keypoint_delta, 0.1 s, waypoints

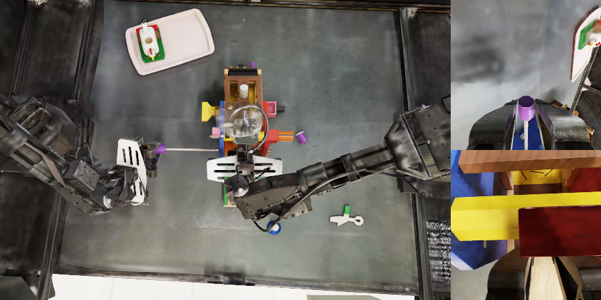R 36 777 197, 1 79 61, 100 0 -2, 10. L -167 807 207, 26 70 66, 1 -69 73, 19. Camera 863, 0 97 25, 100 0 0

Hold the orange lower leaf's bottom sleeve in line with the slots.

R499501499506498501495498502 L506501499500511488500485516
